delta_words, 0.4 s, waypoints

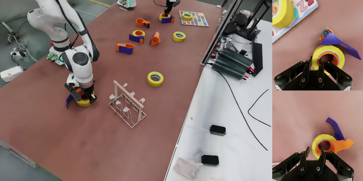R -246 823 529, -11 99 1, -71 -9 70, 50. L 398 845 1688, 1 100 -1, -61 0 -79, 28. Camera 873, 5 80 60, 100 -6 0

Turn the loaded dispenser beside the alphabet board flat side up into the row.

R right 4 up 96 away 5 tipaway 1 tipright 1 open 1 L left 7 up 65 near 11 tipnear 2 tipleft 1 close 28
